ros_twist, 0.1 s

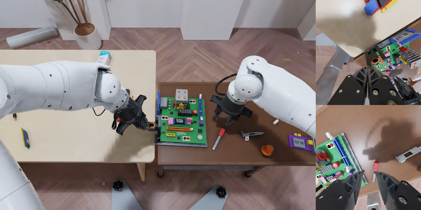R 465 -166 91, -2 7 -100, -39 -92 -5, 32. L 402 124 136, -3 -44 -90, 87 -46 19, 0. Camera 85 64 814, 51 3 -86, 5 -100 0

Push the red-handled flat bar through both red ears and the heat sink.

right_twist: {linear: {x: -0.020, y: -0.042, z: -0.049}, angular: {x: 0.03, y: 0.24, z: -0.12}}
right_gripper: {position: 0.032}
left_twist: {linear: {x: 0.000, y: 0.000, z: 0.000}, angular: {x: 0.00, y: 0.00, z: 0.00}}
left_gripper: {position: 0.000}
